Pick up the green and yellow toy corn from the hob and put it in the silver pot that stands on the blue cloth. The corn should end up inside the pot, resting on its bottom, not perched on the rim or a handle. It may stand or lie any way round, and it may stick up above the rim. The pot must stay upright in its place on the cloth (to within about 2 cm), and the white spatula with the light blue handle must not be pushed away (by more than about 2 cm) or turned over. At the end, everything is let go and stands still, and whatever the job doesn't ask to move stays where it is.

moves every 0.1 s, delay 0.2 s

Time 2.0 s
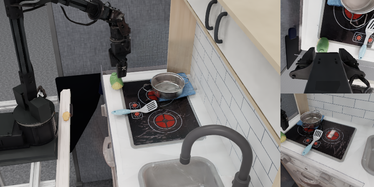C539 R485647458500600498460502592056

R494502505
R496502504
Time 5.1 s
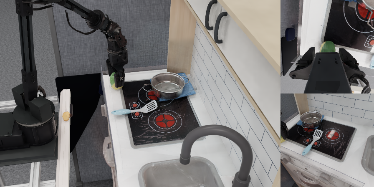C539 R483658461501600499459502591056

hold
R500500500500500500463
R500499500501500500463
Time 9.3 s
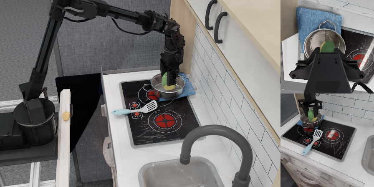C539 R521652452501600498459503591032

R500511500
R499509499
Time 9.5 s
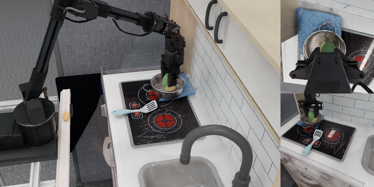C539 R522653452502600498459503591032

R499506499
R499505499
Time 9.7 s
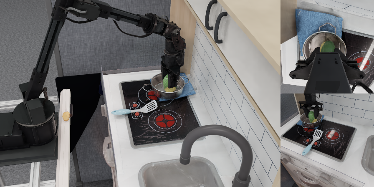C539 R522654452502600498459503591032

R499505500
R499505500
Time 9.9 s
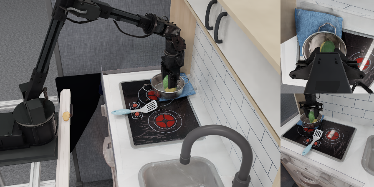C539 R522654452502600498459503591032

R499505500
R499504500
R499502500
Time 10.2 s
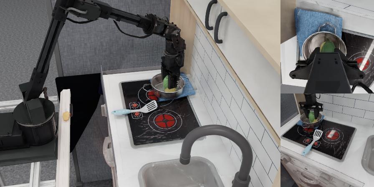C539 R522655452502600498459503591032

hold
hold
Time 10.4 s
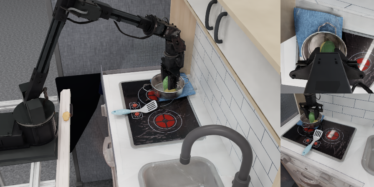C539 R522656452501600498459503591032

hold
R500500500500499500515
R500501500500499500515
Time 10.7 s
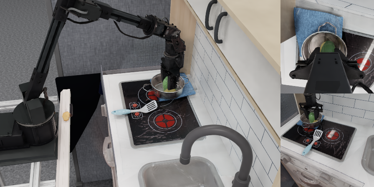C539 R522656452501600498459502591032

R500500500500500500510
hold
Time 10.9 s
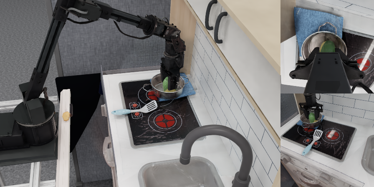C539 R522656452501600498458502591045

hold
hold
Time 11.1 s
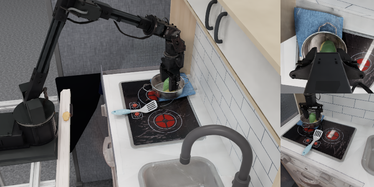C539 R522656452502600498458502591046

R499484500
R498467499
R493458496
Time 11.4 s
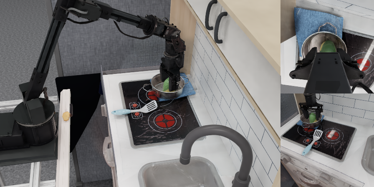C539 R522656452501600498458502591046

R489451494502500497500
R492469495
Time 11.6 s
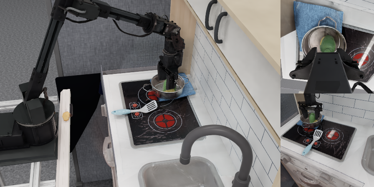C539 R519651451497600496458502591046

R497486498
R499497498
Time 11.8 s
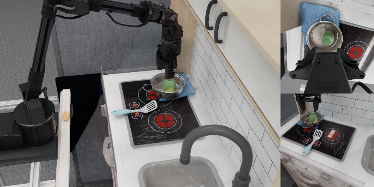C539 R518640450502600499458502591046

R499499498
R499498499
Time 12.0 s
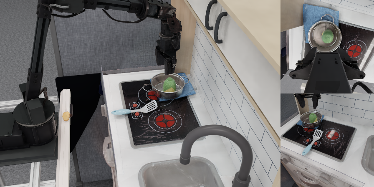C539 R518640450502600499458502591046

hold
hold
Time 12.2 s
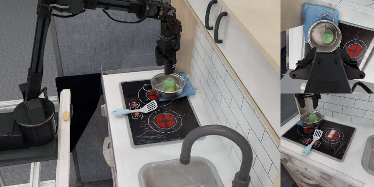C539 R518640450502600499458502591046

hold
hold
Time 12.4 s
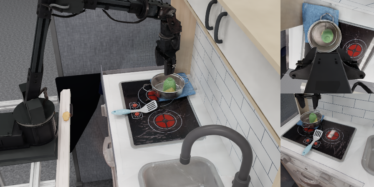C539 R518640450501600498458502591046

hold
hold
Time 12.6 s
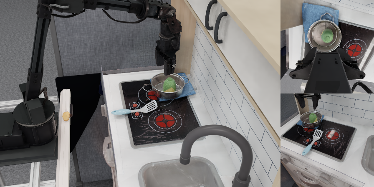C539 R518640450501600498458502591046

hold
hold
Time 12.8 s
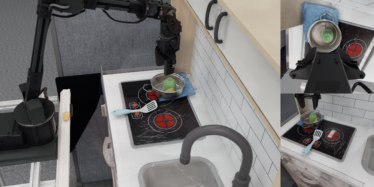C539 R518640450501600498458502591046

hold
hold
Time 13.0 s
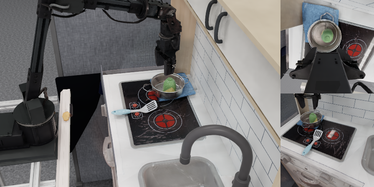C539 R518640450501600498458502591046

hold
hold
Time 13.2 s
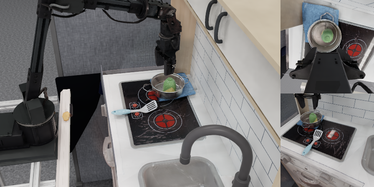C539 R518640450501600498458502591046

hold
hold
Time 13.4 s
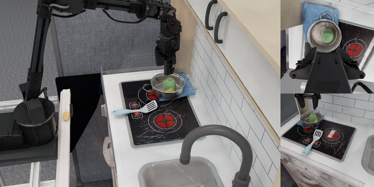C539 R518640450501600498458502591046

done
